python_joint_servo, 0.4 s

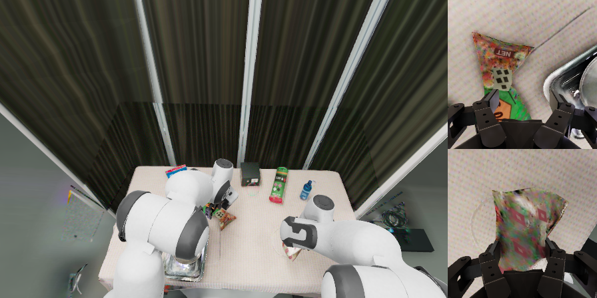R joints -6 -7 2 -160 0 154 10, 376 -281 113, 0 -1 -100, -86 -51 0, 56. L joints -23 20 6 -126 2 136 57, 488 107 82, -15 11 -98, -84 51 19, 68. Camera -58 32 1149, 67 5 -74, 9 -100 2
right.servo_j([-0.105, -0.124, 0.030, -2.801, 0.000, 2.680, 0.175])
right.gripper.move(0.056)
left.servo_j([-0.401, 0.350, 0.099, -2.204, 0.043, 2.369, 0.992])
left.gripper.move(0.068)

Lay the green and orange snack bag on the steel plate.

left.servo_j([-0.375, 0.352, 0.072, -2.238, -0.014, 2.528, 1.028])
